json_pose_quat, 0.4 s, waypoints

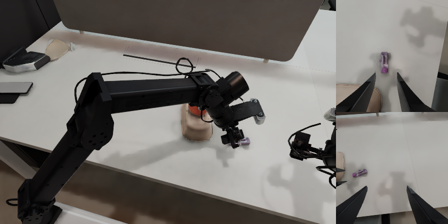R 345 -320 159, 66 0 -75, -2 -100 -1, 87. L 391 -131 77, 20 -51 -84, -93 -38 1, 47. Camera -22 -58 612, 61 22 -76, 34 -94 0
{"right": {"position": [0.345, -0.320, 0.159], "rotation": [0.001, -0.936, 0.009, -0.351], "gripper": 0.087}, "left": {"position": [0.391, -0.131, 0.077], "rotation": [0.161, 0.796, -0.535, 0.234], "gripper": 0.047}}

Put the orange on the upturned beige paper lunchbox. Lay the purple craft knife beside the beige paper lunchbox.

{"right": {"position": [0.345, -0.319, 0.159], "rotation": [0.001, -0.936, 0.009, -0.352]}, "left": {"position": [0.378, -0.116, 0.108], "rotation": [0.160, 0.797, -0.535, 0.232], "gripper": 0.048}}
